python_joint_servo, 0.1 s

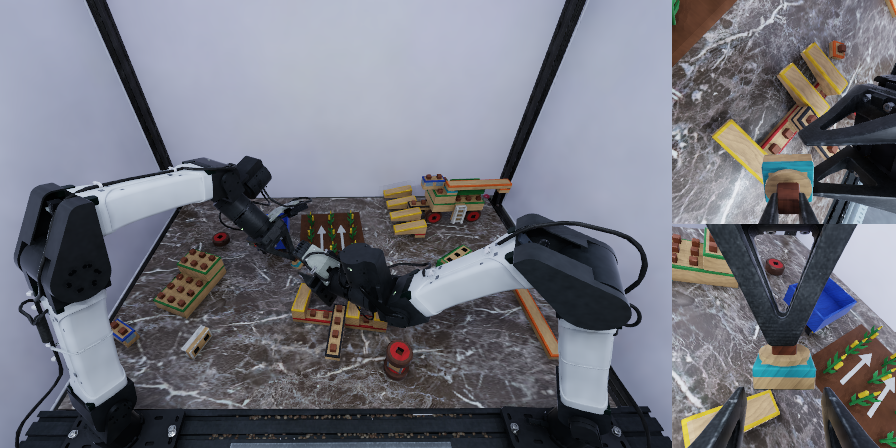R joints 66 112 60 35 14 -16, 280 71 145, 63 72 -28, 77 -55 33, 43. L joints -32 107 92 -60 36 8, 297 111 166, -12 -63 -77, -64 -55 54, 12. Camera -179 3 660, 76 1 -65, 0 -100 -1
right.servo_j([1.154, 1.958, 1.054, 0.609, 0.251, -0.288])
right.gripper.move(0.043)
left.servo_j([-0.557, 1.867, 1.601, -1.050, 0.636, 0.143])
left.gripper.move(0.012)

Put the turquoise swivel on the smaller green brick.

right.servo_j([1.092, 1.734, 0.979, 0.372, 0.247, -0.248])
right.gripper.move(0.044)
left.gripper.move(0.000)
